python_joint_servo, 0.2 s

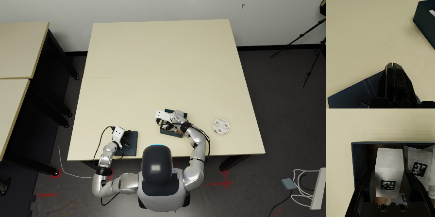R joints -87 -32 66 32 26 49 59, 347 -47 51, 7 30 -95, 97 -25 -1, 35. L joints -3 58 16 -27 -49 40 -23, 298 176 104, 74 -51 -44, -56 -83 1, 0. Camera -108 -12 1171, 46 -1 -89, -4 -100 -1
right.servo_j([-1.510, -0.551, 1.154, 0.565, 0.451, 0.854, 1.036])
right.gripper.move(0.035)
left.servo_j([-0.048, 1.012, 0.282, -0.472, -0.858, 0.702, -0.408])
left.gripper.move(0.000)

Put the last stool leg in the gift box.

right.servo_j([-1.527, -0.519, 1.174, 0.625, 0.436, 0.870, 1.045])
right.gripper.move(0.050)
